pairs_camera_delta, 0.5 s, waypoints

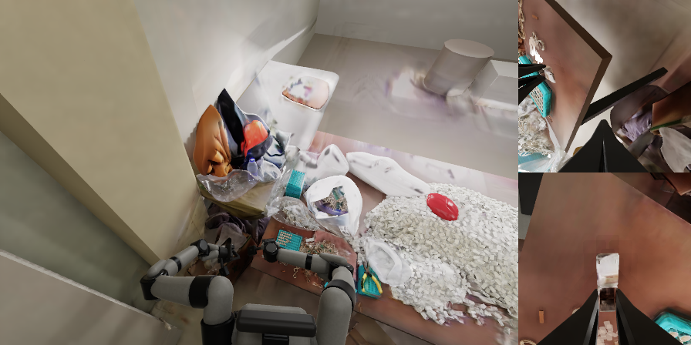R 55 435 1221, 4 64 77, -12 -76 64, 14. L -109 435 1198, 71 39 59, -70 51 51, 0. Camera 1257, 0 -63 -77

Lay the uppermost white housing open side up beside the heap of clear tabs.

R: position x=-8 y=+12 z=+15 rotation rx=+1.1 ry=+0.3 rz=+0.3 grip=-2
